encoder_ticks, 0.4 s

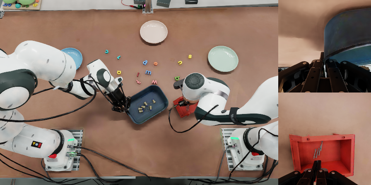R joints 27 -6 33 -153 -6 138 47, 203 -218 100, 2 -21 -98, 30 -93 21, 5. L joints -14 17 -30 -145 -60 132 -17, 163 140 59, -60 -45 -66, 49 -86 14, 5. Camera -50 57 1034, 33 1 -94, -1 -100 -2
2358,1982,2427,306,1976,3621,2585,5,1885,2243,1712,393,1361,3555,1849,5

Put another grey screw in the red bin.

2336,2062,2422,287,1846,3712,2690,0,1885,2243,1712,393,1361,3555,1849,0
